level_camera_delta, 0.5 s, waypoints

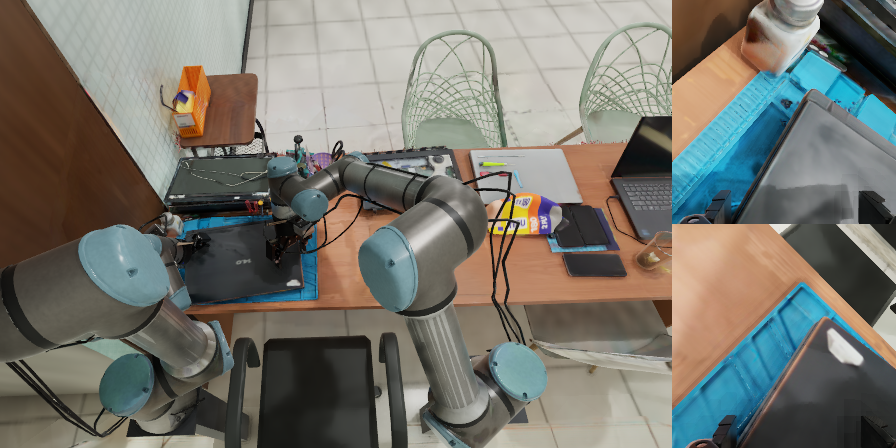R -154 1031 528, -2 93 -36, -70 -27 -66, 87. L -440 1026 546, 1 90 44, 74 -31 60, 88. Camera 1070, -2 85 53, 100 2 0

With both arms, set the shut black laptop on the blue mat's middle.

R494505501500501501501 L502505502501501499499
